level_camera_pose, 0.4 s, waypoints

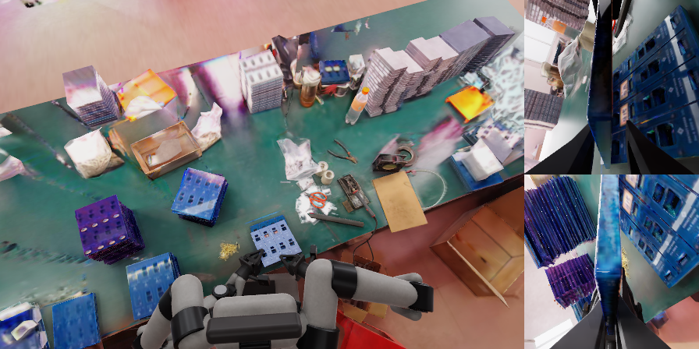R 82 1246 159, -75 43 50, 19 87 -46, 6. L 0 1279 181, 64 25 73, 20 86 -47, 24. Camera 1354, 0 92 38, 100 0 0
R520811290425543550519587454006 L500820295564525573520586453024

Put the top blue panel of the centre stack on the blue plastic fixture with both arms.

R521814289424539552517589458000 L493817289564525573519587454030
